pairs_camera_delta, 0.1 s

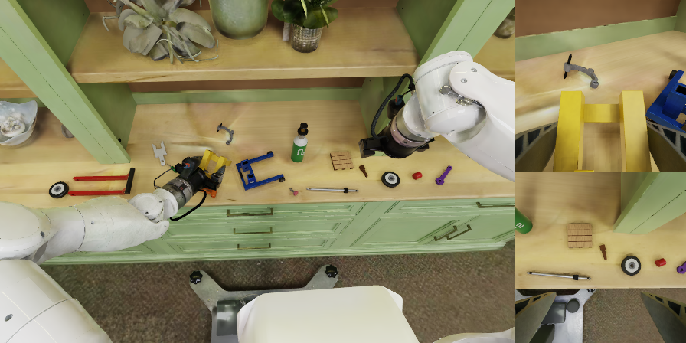R 316 -39 696, 12 23 97, 99 -11 -9, 87. L -143 -25 902, 42 -48 77, 88 41 -23, 71. Camera 809, 0 -50 -87

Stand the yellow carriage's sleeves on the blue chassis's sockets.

R: position x=+0 y=+0 z=+0 | L: position x=+1 y=+1 z=+0 rotation rx=-0.4 ry=+0.3 rz=-0.1 grip=-41
